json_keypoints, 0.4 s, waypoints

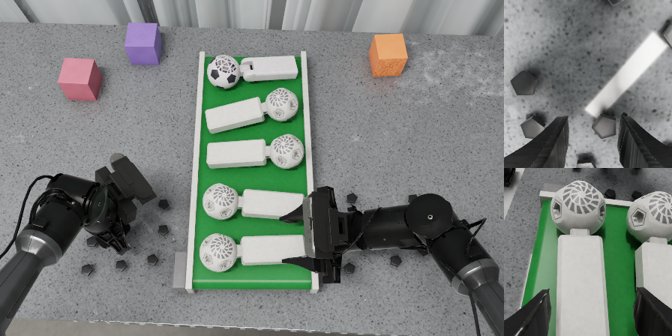R 226 -48 98, 5 78 -62, 99 5 14, 59. L 264 258 32, 11 -1 -99, -76 -65 -8, 39. Camera -1 0 850, 42 2 -91, 3 -100 -1
{"right": {"points": [219.8, -141.5, 173.2, 186.8, -49.9, 92.6, 265.1, -46.0, 103.9]}, "left": {"points": [250.7, 259.0, 151.7, 242.2, 239.1, 30.1, 286.5, 277.0, 34.9]}}

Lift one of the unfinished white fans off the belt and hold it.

{"right": {"points": [218.7, -141.5, 172.3, 185.6, -50.0, 92.1, 262.5, -45.9, 102.6]}, "left": {"points": [243.8, 260.6, 154.8, 233.8, 238.0, 34.0, 275.9, 275.9, 36.7]}}
